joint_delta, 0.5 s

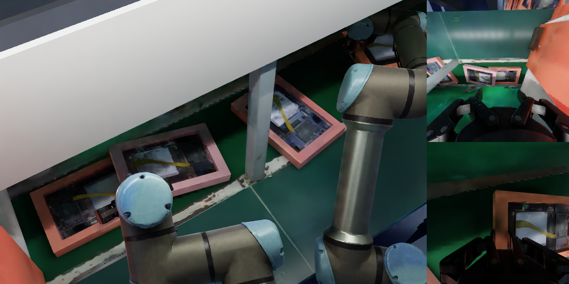R joints 50 -41 57 -112 -103 -205, 676 -695 102, -7 -25 -97, -26 -93 26, 35. L joints 72 -128 112 -104 -83 -14, 370 273 439, 50 -2 -87, 3 100 -1, 88. Camera -82 351 1275, 48 -29 -83, -51 -86 0

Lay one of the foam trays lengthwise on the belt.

R477512509449517366465
